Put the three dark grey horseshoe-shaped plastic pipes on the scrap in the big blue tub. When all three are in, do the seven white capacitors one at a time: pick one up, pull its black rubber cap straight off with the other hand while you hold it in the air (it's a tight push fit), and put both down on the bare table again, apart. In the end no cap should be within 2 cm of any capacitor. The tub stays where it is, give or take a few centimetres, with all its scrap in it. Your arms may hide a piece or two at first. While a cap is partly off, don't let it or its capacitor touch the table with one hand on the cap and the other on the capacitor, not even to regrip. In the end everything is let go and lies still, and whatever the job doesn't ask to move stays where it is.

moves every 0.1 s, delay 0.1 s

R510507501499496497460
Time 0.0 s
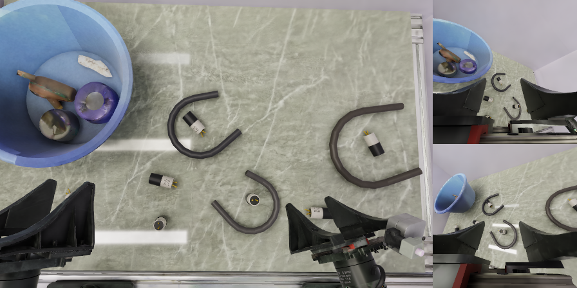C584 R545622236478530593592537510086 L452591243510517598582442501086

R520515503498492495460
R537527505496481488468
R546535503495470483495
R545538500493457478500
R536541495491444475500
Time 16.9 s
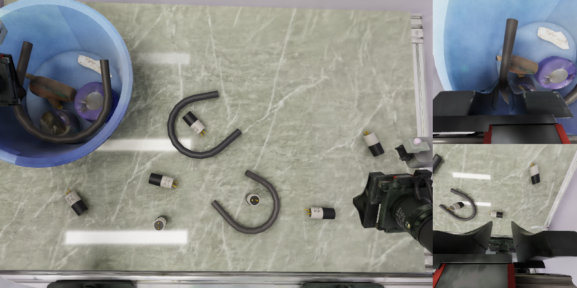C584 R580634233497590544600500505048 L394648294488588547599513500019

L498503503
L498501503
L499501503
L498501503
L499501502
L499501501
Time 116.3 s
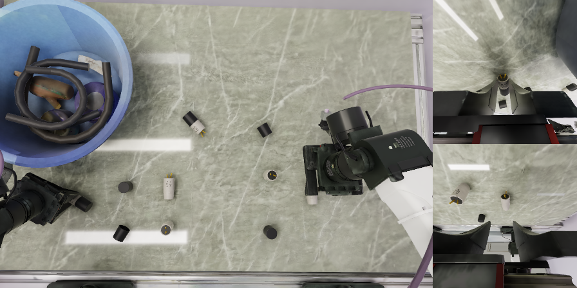C584 R564652233500600491600500500056 L417667233503598520551481584027

L503493496
L505487492
L507480488
L508475485
L513470481
L517466478498502498490
L532454475498506495490
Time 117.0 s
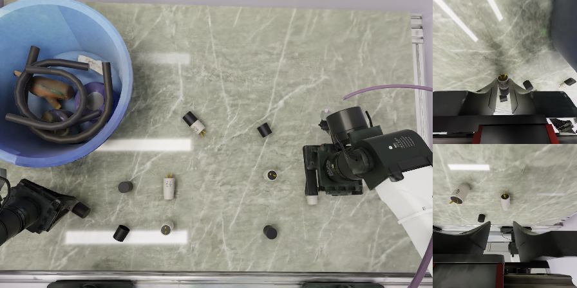C584 R564652233500600491600500500056 L418660229502598522551480584027

L546442474498511493490
R490495496502499499500 L563438479498516490490
R480491493505498499500 L575439481497519487490
R465481486512495497500 L584452486493521484490
R452471480519494496500 L587461490491521483490
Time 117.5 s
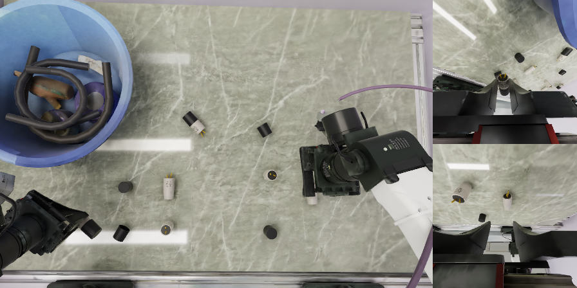C584 R561652232500600492600500502056 L436641224512597523565475572027

R446463475526493495500 L588472499489521483490
R445461474529494495500 L588480507489522483490
R447465475531496494500 L588489515488522483490
R449468478532497493500 L587495521489523483490
R448467483535497493500 L586499527490523483490
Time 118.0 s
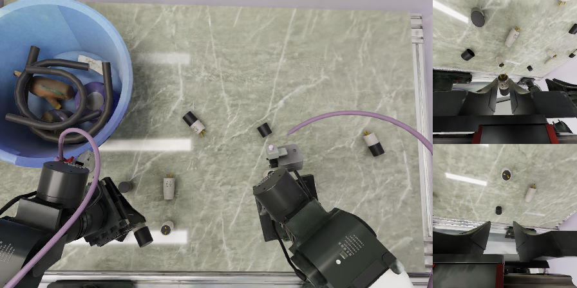C584 R538640221503598521597492522056 L467635225531595501581473552027

R446462488539497494500 L586501530491523483490
R446463492542496495500 L580497526493521485490
R447470496543496493500 L574494520494520486490
R457487512542496493500 L560487510495516488490
R465497527542496494500 L549483501494513491490
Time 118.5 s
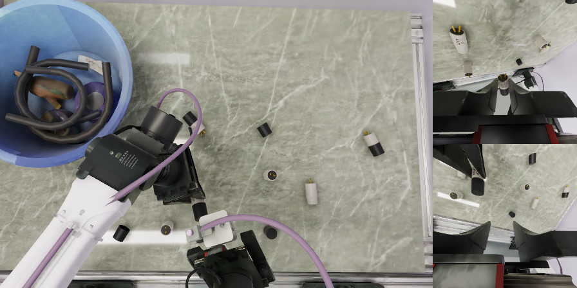C584 R514631212502581559590474534056 L497639237541589481588467534027

R481505542533499497500 L530484493494508494490
R491511550524501499500 L516486488495506496490
R495513546516502500500 L507489487495504497490
R497513542511502501500 L504490489496503497490
R497507529509501501500 L505490491497503497490
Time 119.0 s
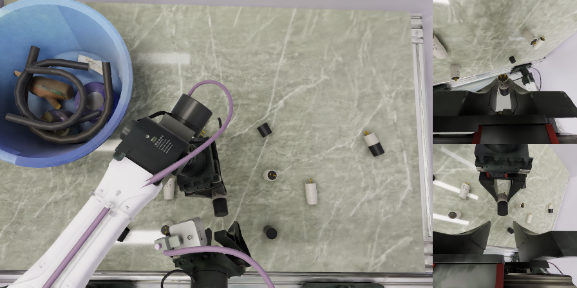C584 R509636223503563577587461529056 L505638239543587476589465529027

R496504518508501500500 L505490492497503497490
R497501511507501500500 L505491493498503497490
R499500509506502500500 L504494495499502498490
R501500508506502499500 L503498496
R502501508505502499500 L501500498
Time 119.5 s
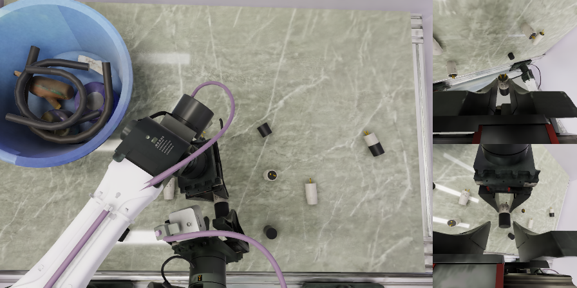C584 R508637227501561579588462528056 L506635237544585473589463528027

R502501507505502498500
R502502505503501499500
R501501503
hold
R501498501
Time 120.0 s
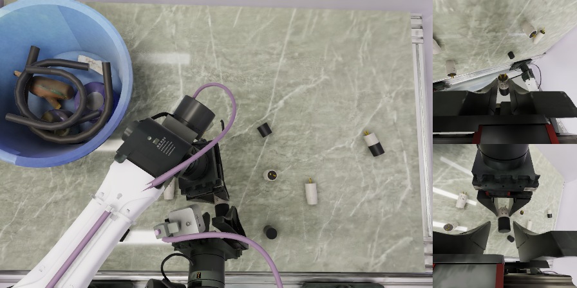C584 R508638229503558582588459526056 L506635236544585472589463528027

R501498501
hold
hold
hold
R500499498
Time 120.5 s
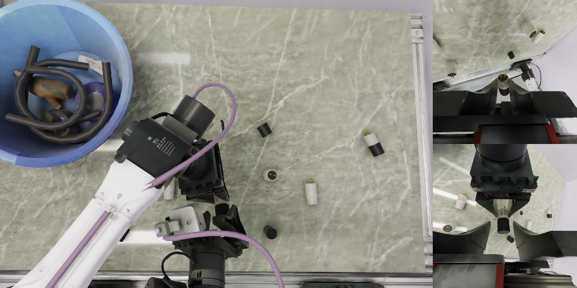C584 R509638230503557582588459525056 L506635236544585472589463528027

R500499498
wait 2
R501498497506496503500
R502496495513491506500
R502494495517489508500
R495485497519489511500
R486481502515493511500
R485484504510496508500
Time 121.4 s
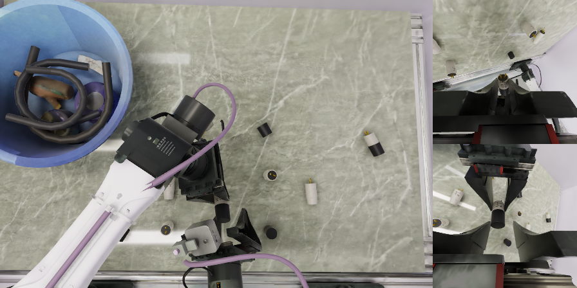C584 R513640228494548588586458529056 L506635236544585472589463528027

R487488504506498505500
R491493501503499503500
R494496500502499502500
R495497499
R496497499
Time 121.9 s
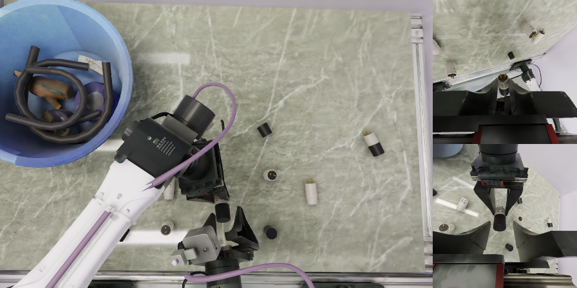C584 R511637230490542590587460528056 L506635237544585472589463528027

R497498499
R498499499
hold
hold
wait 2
R500500500500500500460
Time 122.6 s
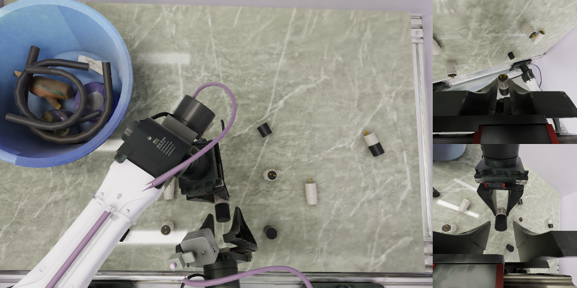C584 R510637229489541590588461528056 L506635237544585472589463528027

R500500500500500500460
R500500500500500500460
R501500500500501500470
R501500500500501500470
R501500500500500500470
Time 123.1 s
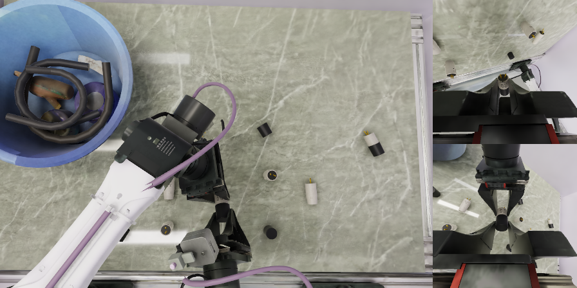C584 R509637229489541590588461529031 L507635237544585472588463528027

R501499499
R501499498
R501497495
R502496493
R502494489
R503493487
R503491484
R503489483 L499501503
R503488480 L499501506
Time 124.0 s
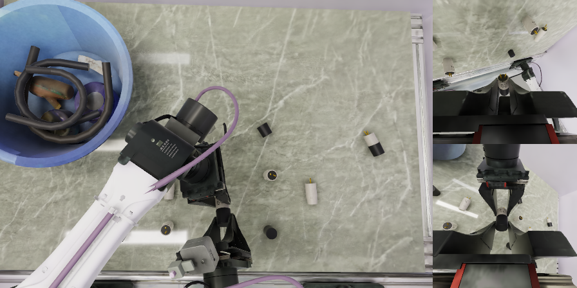C584 R510636227490540591587460527031 L507635234544584469589464528027

R504487478 L499502508504499500490
R503485475 L499503511505499500490
R504484473 L499504514506499500490
R506482467495498499490 L493508528508497503490
R508481465492498499490 L489510537508494505490
